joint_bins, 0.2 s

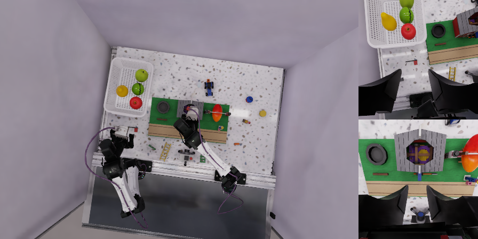R joints 51 109 101 -56 24 45, 310 10 155, 55 4 -83, 3 -100 -3, 43. L joints 26 47 62 -61 24 23, 205 338 238, 75 -9 -66, -12 -99 0, 67. Camera 274 52 1429, 4 1 -100, 13 -99 -1

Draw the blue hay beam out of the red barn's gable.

127 129 123 135 128 127 122 128 128 128 128 128 128 196
